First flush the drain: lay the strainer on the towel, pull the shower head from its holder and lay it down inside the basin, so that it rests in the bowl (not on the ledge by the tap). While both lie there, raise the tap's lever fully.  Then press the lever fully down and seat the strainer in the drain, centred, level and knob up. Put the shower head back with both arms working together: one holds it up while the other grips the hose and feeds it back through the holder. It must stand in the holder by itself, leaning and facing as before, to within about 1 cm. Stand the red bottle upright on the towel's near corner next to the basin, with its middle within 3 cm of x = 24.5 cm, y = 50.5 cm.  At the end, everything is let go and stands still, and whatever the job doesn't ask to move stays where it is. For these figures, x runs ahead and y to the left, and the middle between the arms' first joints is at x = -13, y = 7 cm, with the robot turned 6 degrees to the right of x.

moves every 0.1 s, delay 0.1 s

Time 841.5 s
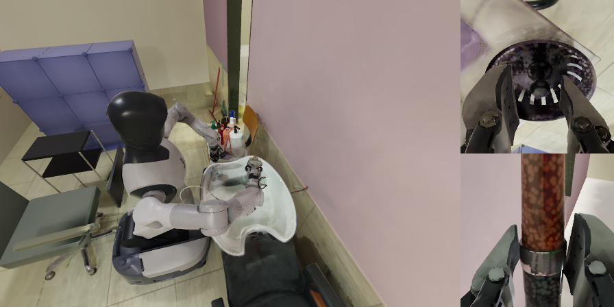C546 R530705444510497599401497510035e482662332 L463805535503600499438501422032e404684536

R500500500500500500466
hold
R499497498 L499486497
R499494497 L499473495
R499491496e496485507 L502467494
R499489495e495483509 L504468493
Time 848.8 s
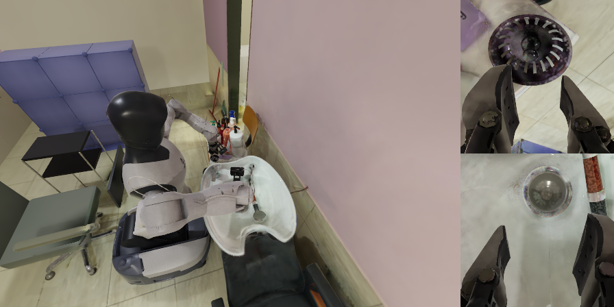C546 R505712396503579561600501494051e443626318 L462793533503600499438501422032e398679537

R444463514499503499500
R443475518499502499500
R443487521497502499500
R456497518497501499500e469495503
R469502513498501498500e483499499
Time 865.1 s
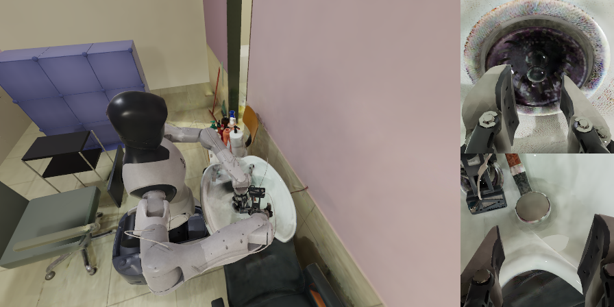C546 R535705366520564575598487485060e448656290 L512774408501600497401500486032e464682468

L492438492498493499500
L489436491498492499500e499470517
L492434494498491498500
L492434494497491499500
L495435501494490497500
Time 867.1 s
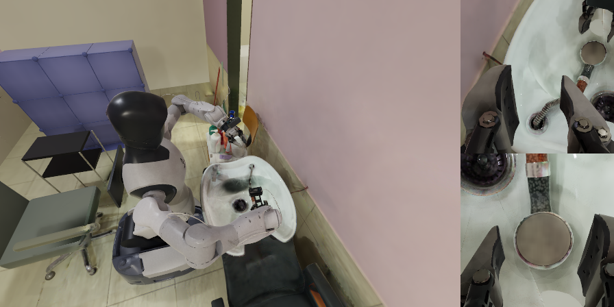C546 R537744389494575566598491518060e473665310 L518675442567530432426526438032e414669534

R501515510498497501500
R499505505e504497509
Re501495505
hold
hold
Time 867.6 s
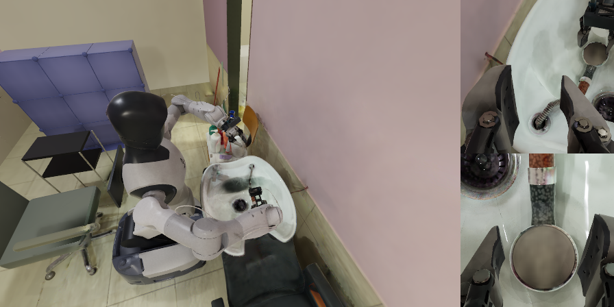C546 R537747391492576565598493521060e477667315 L518675442567530432426526438032e413670534

R500500502
R500500502
hold
hold
hold
R499508507 L500500500500500500512
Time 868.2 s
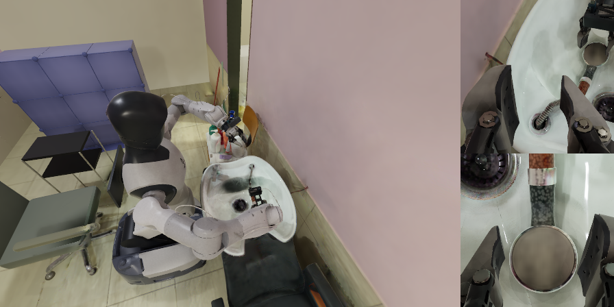C546 R537747391492576565597492521060e478667317 L518675442567530432426526438032e414670534

R498516514501500499500 L500500500500500500512
R496529524 L500500500500500500508
R495537530501499499500e513510527
R495536530e513508530
R496533522
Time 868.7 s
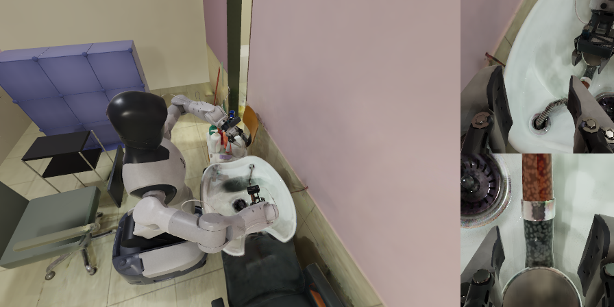C546 R536760404493575566597490521060e481671324 L518675442567530432426526438044e414670534

R498526517
R497520514
R499510508e503499514
R500503503e501495509
R502501497
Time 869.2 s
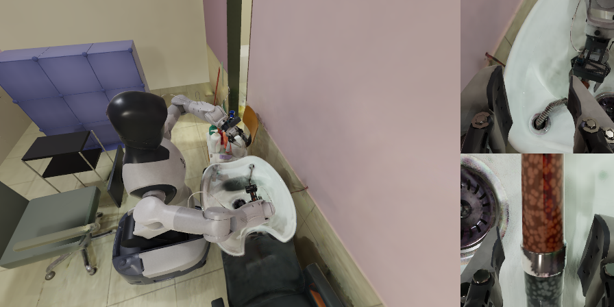C546 R535768410493575566597491521060e484674331 L518675442567530432426526438044e414670534

R502500498
hold
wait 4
R500500500501500500460
R500500500501500500460
R500501499500500500460
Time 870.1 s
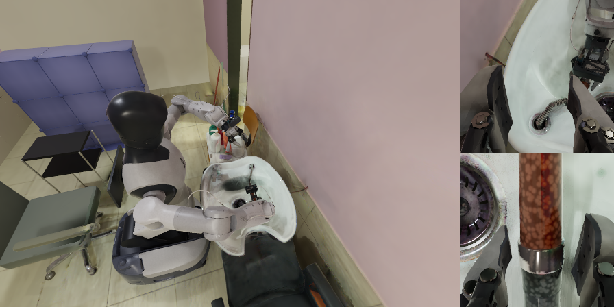C546 R536768410493575566597490521035e484673332 L518675442567530432426526438044e414670534

R500501499500500500466
R500501499500500500466
R500501499500500500466
R502489497500500497490
R504476494499499495490
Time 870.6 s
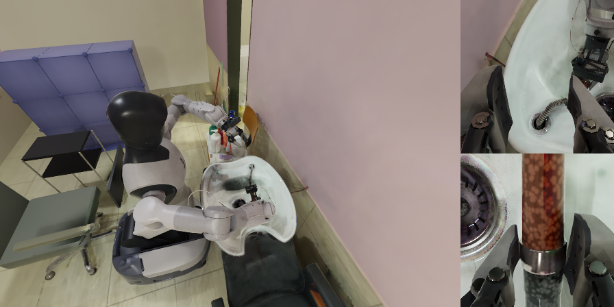C546 R536767409494575566597489522035e483671331 L518675442567530432426526438044e414670534

R508455492499497490490
R510442491499495487490
R511434491499493482490e479457482
R511432493499492478490e476459481
R509433496499490473490
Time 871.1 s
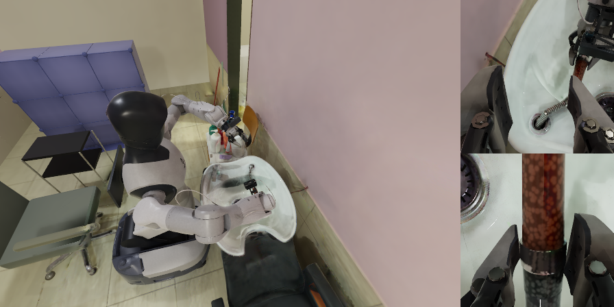C546 R540741404508577563588465532035e476656323 L518675442567530432426526438044e414670534

R508435498499488469490
R505438501499487468490
R504439502499486469490
R503441503499486469490
R504441503499487468490e478492478
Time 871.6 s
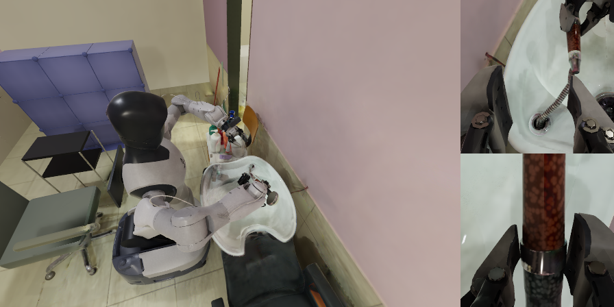C546 R545712404535568565547428551035e464644313 L518675442567530432426526438044e414670534

R501444504499487468490e479495479
R499444506499487468490
R495446508498487469490
R494448508498487469490
R491450510499487468490
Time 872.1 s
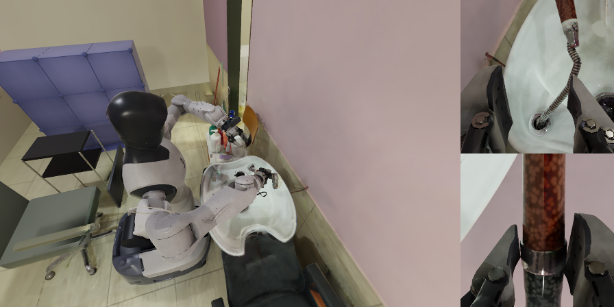C546 R543685407551546573487420559035e455641306 L518675442567530432426526438044e414670534

R489452511499487468490
R487453512498487469490
R487453512498488469490
R487452512499488469490e495501495
R487453512499487469490e499502497
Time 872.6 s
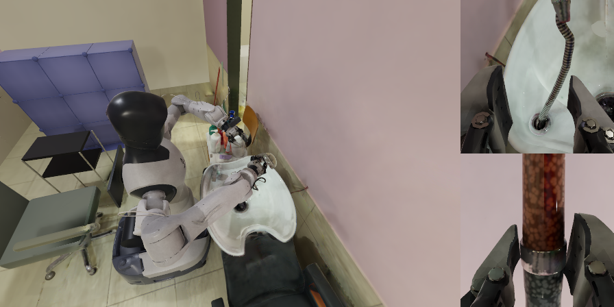C546 R537663413551519584434446552035e450639304 L518675442567530432426526438044e414670534

R488452512499487469490
R489454511499488470490
R492465510499491478490
R494475508500494485490
R497487505500497492490
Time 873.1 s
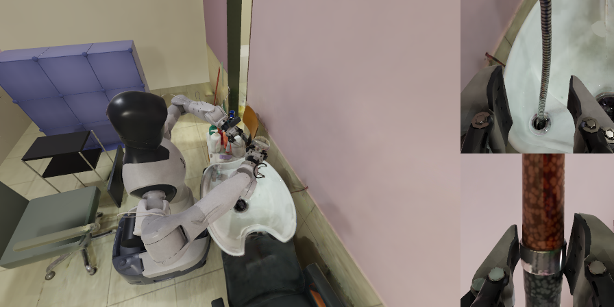C546 R532645418539501592409483538035e450639304 L518675442567530432426526438044e414670534

R498494503
R499497502
R498497502
R498497502
R498498503
R498498502
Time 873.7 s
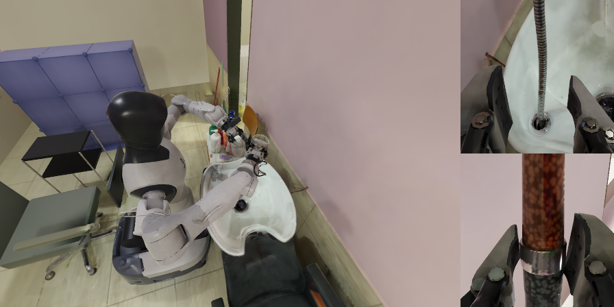C546 R531644418538500593408485537035e451639304 L518675442567530432426526438044e414670534

R499498501
hold
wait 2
L506503494
L512506487
L521511477
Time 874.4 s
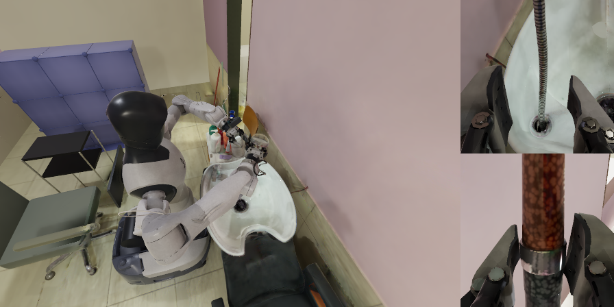C546 R531643418538500593408485537035e451639305 L520676440567530432426526438044e418670532

L527514470
L528515468
L528514470
L522511478e528512483
L516508484e520512487
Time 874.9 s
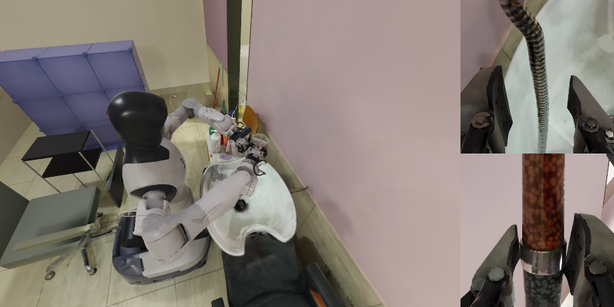C546 R531643418538500593408485537035e451639305 L533682426567530432426526438044e432672526

L508503493
L503501498
hold
hold
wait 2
L500500500500500500460
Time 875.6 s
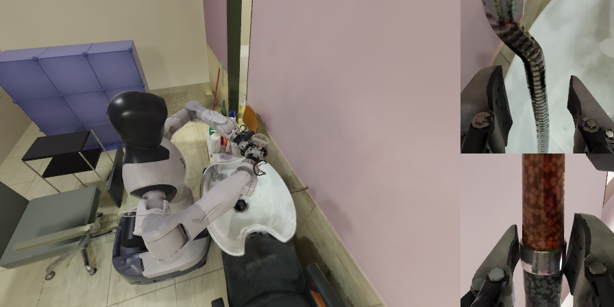C546 R531643418538500593408485537035e451639305 L535683424567530432426526438044e436674523

L500500500500500500460
L500500500500500500469
L500500500500500500489
L500501500500500500489
L500501500500500500489
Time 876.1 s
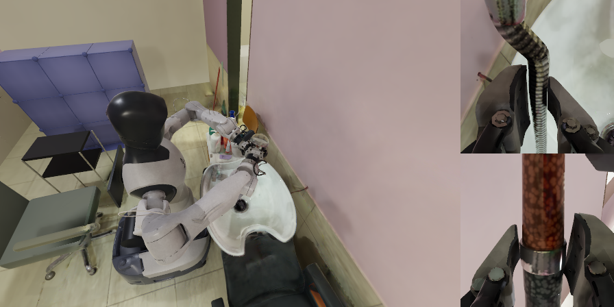C546 R531643418538500593408485537035e451639305 L535683424567530432426526438012e436675523

R500509504500499499490 L500509504
R500518507500497499490 L500518507
R500527511500495499490 L499528511
R501530511500495499490 L499530511
R501531511499496499490 L499531512
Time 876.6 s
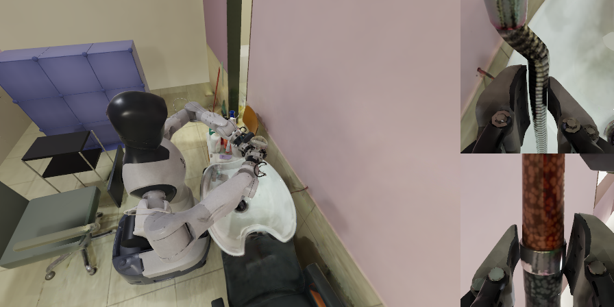C546 R530651422532498595406488532035e455641307 L535691428567529432426526438012e434678525

R501530510499496499490 L499530512
R501529511500495499490 L500530513
R502530511500495499490 L500530512e493516503
R501530511500495499490 L500530512e493517502
R500528511500495498490 L500528512
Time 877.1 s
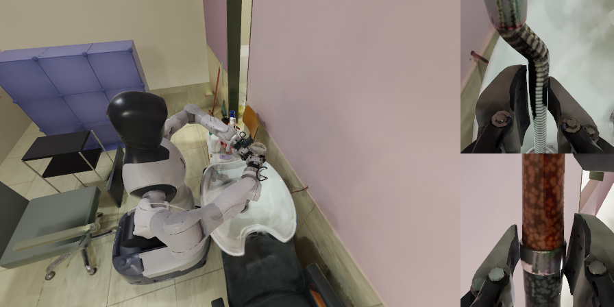C546 R530665428524498597403491524035e463644311 L535705433567529432426526438012e431683526

R500526510500496498490 L500525512
R500524509499497499490 L500524511
R501514505 L500514506
R501506502 L500506503
hold
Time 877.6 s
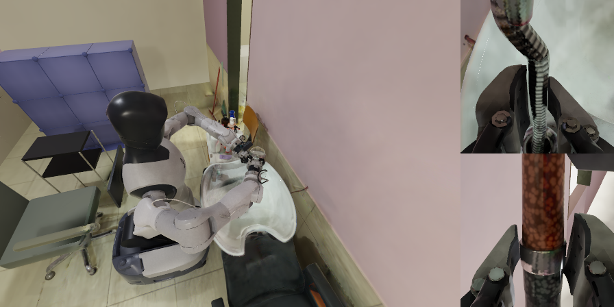C546 R530674431520498598402493520035e468648315 L535713437567530432426526438012e429686527

hold
hold
L499500500500500500533
L499500500500500500533
L500500500500500500526
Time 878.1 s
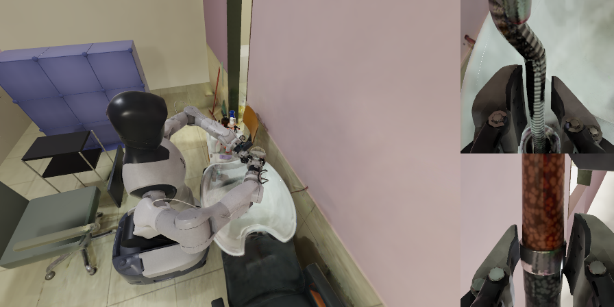C546 R530674431520498598402493520035e468648315 L535713437567530432426526438037e429686527

L500500500500500500508
hold
hold
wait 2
L492493509
L483487518
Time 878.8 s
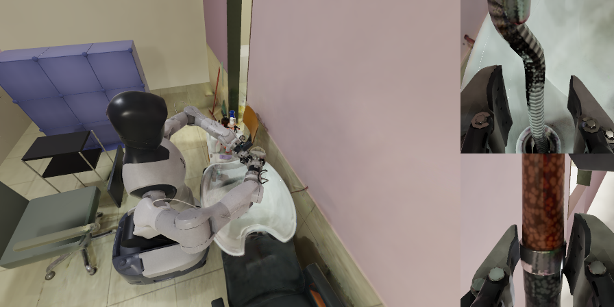C546 R530674431520498598402493520035e468648315 L534713438567530432426525438044e425685529

L471474530496499499500
L462466536492498498500
R499509503500498500490 L458461538485496497500
R499518507500497499490 L456460536480495496500
R499527510500497499490 L456462535479495496500
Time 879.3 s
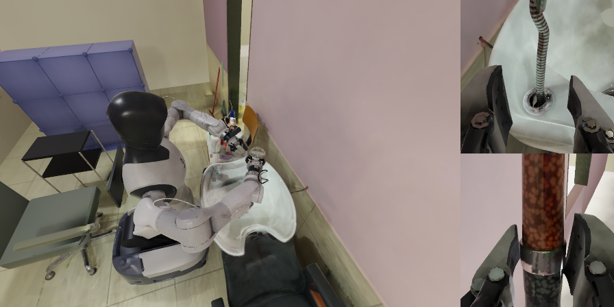C546 R530677432517497598402494517035e470649317 L516695455571512431430515430044e403678536

R499529511500497499490 L457464534480495497500
R500531511500496499490e514508520 L467473526485496498500
R500531511500496499490e513508522 L476482518489498498500
R501530508499497499490 L488492508495499499500
R501526506 L496499503
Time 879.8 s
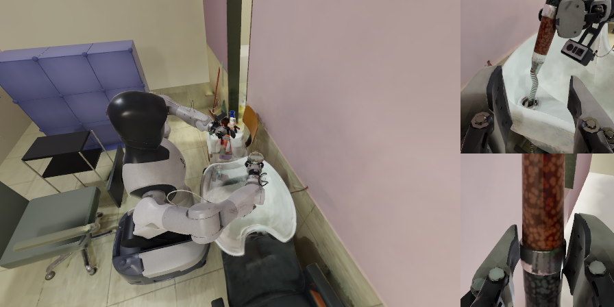C546 R529690438510496599401497510035e476654324 L501683467575492434434500425044e383671536

R501514503
R500506501e501498507
Re500496506
hold
hold
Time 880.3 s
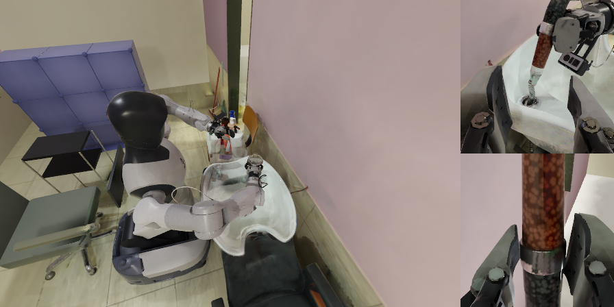C546 R529694439510497599401497510035e478655327 L501683467575493434434500425044e381670536

hold
hold
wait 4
R500509506499499500490
R500518511
R499521512
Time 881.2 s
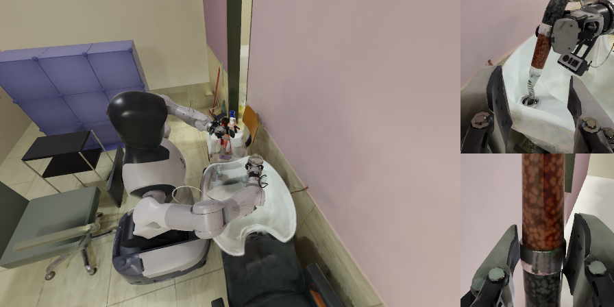C546 R529697440510498599401497510035e478656330 L501683467575493434434500425044e381670536

R499518509e505501520
R499514507e503497521
R499515505
R501512503
R500511503
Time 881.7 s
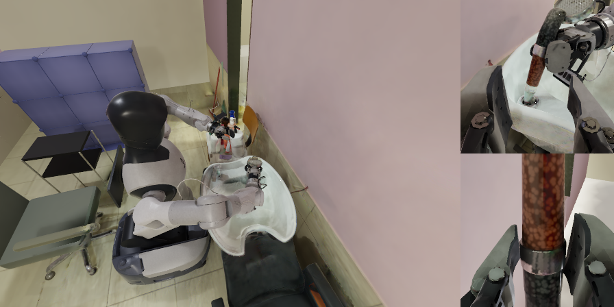C546 R530704443510497599401497510035e481657337 L501683467575493434434500425044e381670536

R497509503e500495516
R497508503e499492518
R498506502497499499490
R499501501
R499501501
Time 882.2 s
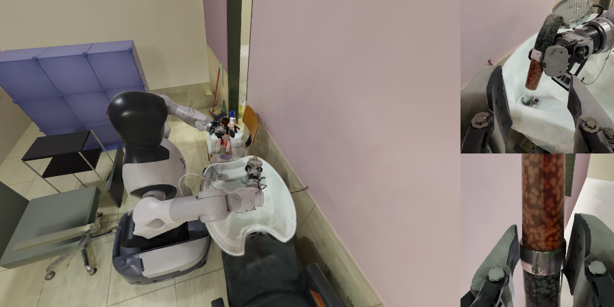C546 R530705444510497599401497510035e481656341 L501683467575493434434500425044e381670536

R499501501e499497506
R499501501e499497506
R499501501
R499501501
R499501501
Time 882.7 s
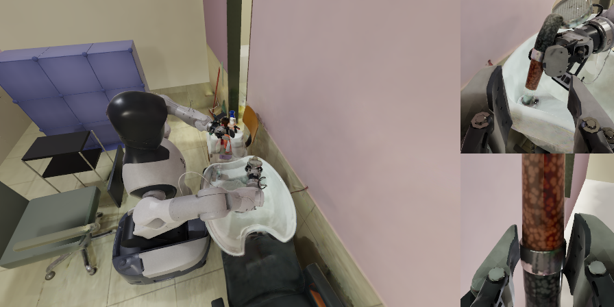C546 R530705444510498600401497510035e480655342 L501683467575493434434500425044e380669536

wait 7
R499501501500500500526 L496502513500496502540
R499501501500500500526 L492503527501492503540
R499501501500500500523 L486507547503487506540
R500500500500500500506e498494510 L481508559503483508524
R499501490e496492506 L479509565503481508513
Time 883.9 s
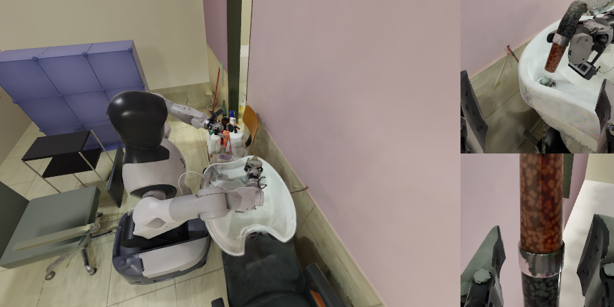C546 R529705444509497600400497509059e480655341 L496684484586500448448498414096e369663531

R499502479 L478509565504481508500
R498501465500501503500 L477511566504481508500e468469472
R497499455501502506500 L476511565503482508500e475469473
R493499451502501511500e490488476 L475514564503482509500
R490498450503500516500e489489475 L474515565502481509500
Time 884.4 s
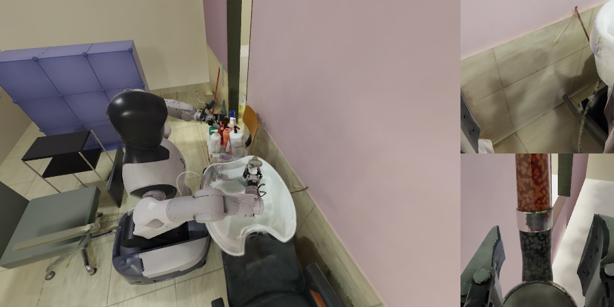C546 R526706429508498600401489508059e478651336 L485689517597515479479498402100e352651519

R493499460502501514500 L472518565501481510500
R497498471502502510500 L470519564501482510500
R498498485501501505500 L469521562500482510500
R501498493 L467523561499482510500
R502498497 L466525559499482510500e504485494
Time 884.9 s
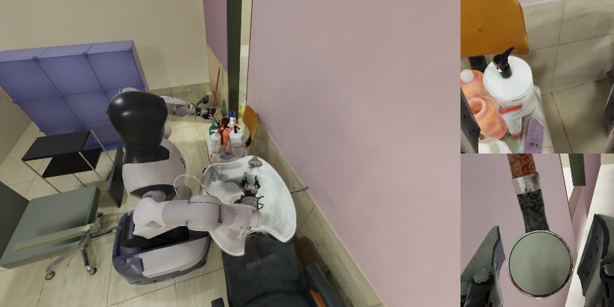C546 R523705418508498600403475507059e475648329 L470699548594532510511497401100e347644511

R502499497 L466525560499482510500e507487497
R502499497 L466526557499483510500
R502499497 L466525557499484510500
R502499498 L474520543499488508500
R502499499 L482514531499491505500
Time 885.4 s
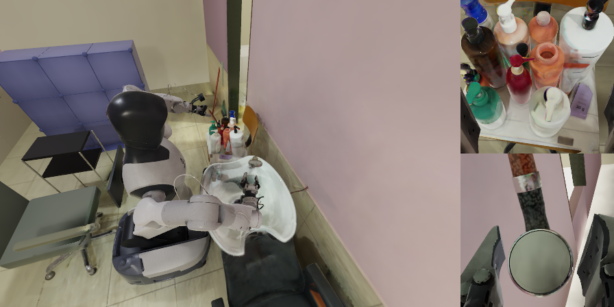C546 R523705417509498600404475508059e474648329 L454710576582546534539500408100e349641511

Re500503495 L491507515499495502500
Re500503495 L496503505
L499502501
hold
hold
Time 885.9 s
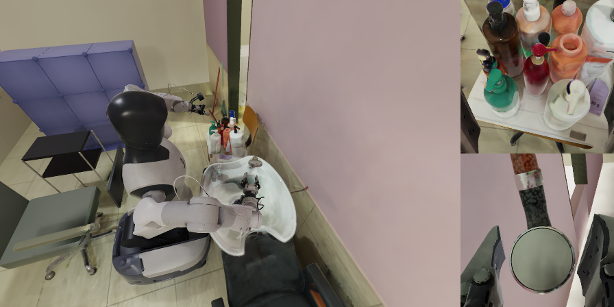C546 R523705417509497600404475508059e474649328 L452712580579548537543500410100e350641512

hold
hold
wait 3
L502501500499496501460
L503501501498491502460
L508502498496484503460
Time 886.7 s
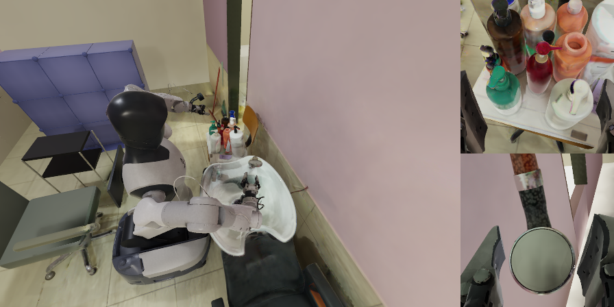C546 R523705417509497600404475508059e474649328 L452713581576550542549499413069e351641513

L510503499495479504476
L514504495494477504487
L514503496493476503500
L516503495493476503500
L516503497493475504500
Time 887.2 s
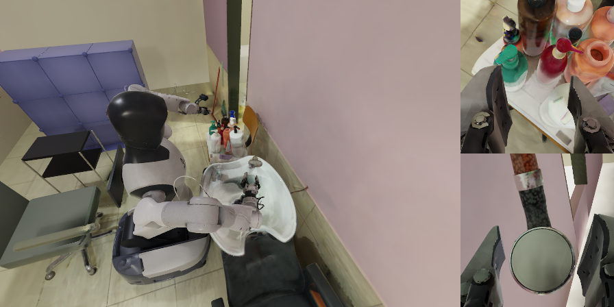C546 R523705417509497600404475508059e474649328 L454716582546561565583497445045e358643519

L518504497493476503500
L519505500493475503500e562481517
L521510502491475504500e582455504
L523516505490472507500e604446494
L536532504486472507500e612468497
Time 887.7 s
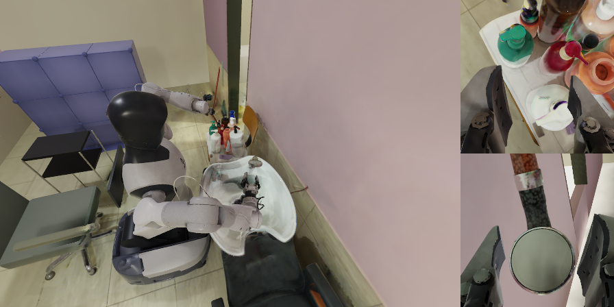C546 R523705417509497600404475508059e474649328 L458718583516571568598496480045e379643527

L549545502482474506500e618491498
L556560500480479505500e616511498
L558569500479483503500e610526495
L547573501481489504500e595535493
L534570505486494505500e578541492
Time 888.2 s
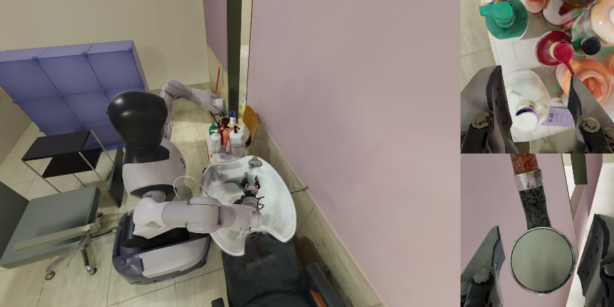C546 R523705417509497600404475508059e474649328 L474736586495586550600501507045e411640525

L516551507492498505500
L504529507497499503500
L502511504
L503504500e509500494
L503500498e507497494
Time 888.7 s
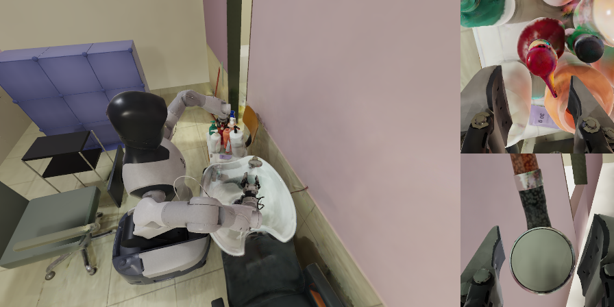C546 R523705417509497600404475508059e474649328 L478751588491590543599506510045e429651523

hold
hold
hold
hold
hold
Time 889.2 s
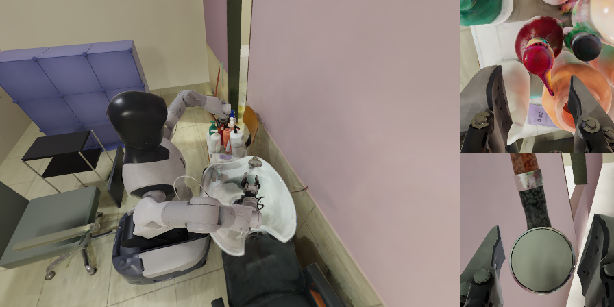C546 R523705417509497600404475508059e474649328 L478751588490589544599506509045e431652522

L499510504499497500500
L497521509498493500500
L495528512499493500500
L495527513500496500500
L496524511e514522495
L497521510e514520494
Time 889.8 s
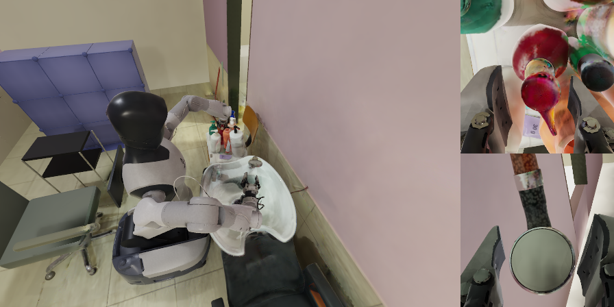C546 R523705417509497600404475508059e474649328 L477762592488591540598505518045e435660522

L496511508
L497504504
hold
hold
hold
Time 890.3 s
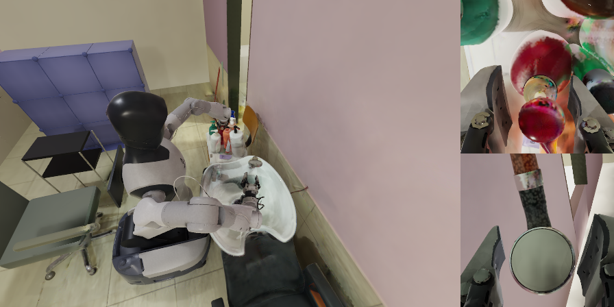C546 R523705417509497600404475508059e474649328 L476765594487590541598506517045e437664521

hold
L500501500499500500460
L500501500500500500460
L499500501501500500469
L499500500500500500474
L500500500499500500474
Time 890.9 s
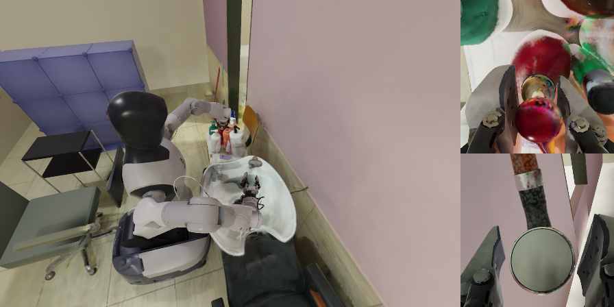C546 R523705417509497600404475508059e474649328 L476765594487590541598506517027e437664521

L500500501500500500474
L498492501
L496485500
L494479502
L492478502
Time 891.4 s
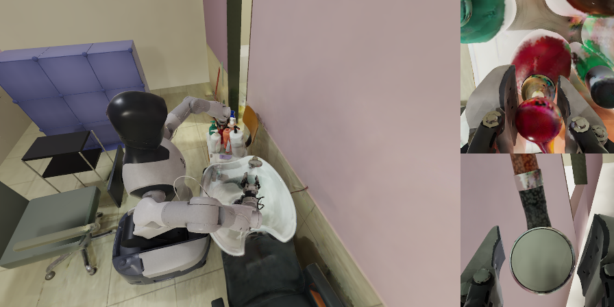C546 R523705417509497600404475508059e474649328 L474761594487590541598506517027e436661521

L495486502
L499494501e502495497
Le505499496
L501498501
L501498501
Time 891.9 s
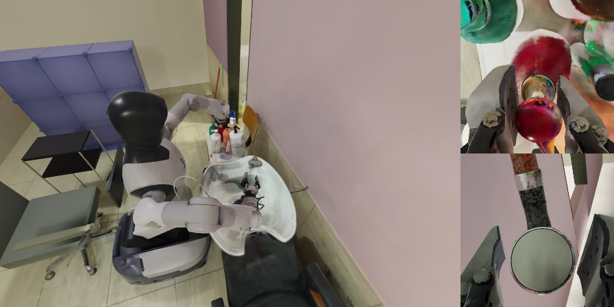C546 R523705417509497600404475508059e474649328 L473758594487590541598506518027e435657521

L502498500
hold
hold
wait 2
L500486500
L500473500
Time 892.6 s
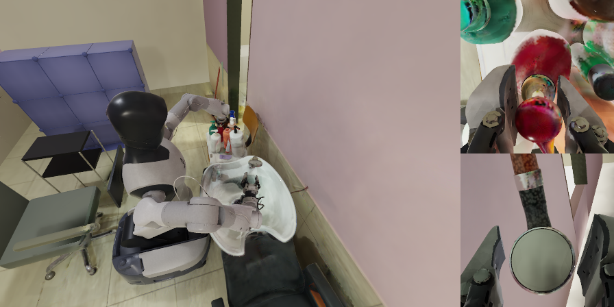C546 R523705417509497600404475508059e474649328 L473756594487590541598506517027e434654520

L500455501
L500445500
L501439501
L501439501e498469483
L500440501e501472480
